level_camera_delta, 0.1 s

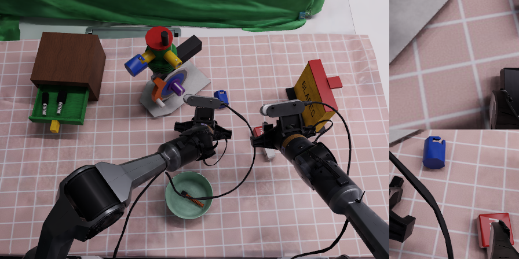R 195 779 321, -13 76 64, 98 0 20, 30. L 38 884 367, 10 83 54, 99 -1 -16, 13. Camera 912, 1 93 37, 100 -1 0

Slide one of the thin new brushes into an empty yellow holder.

R505493509503502500499 L502511495499502502487
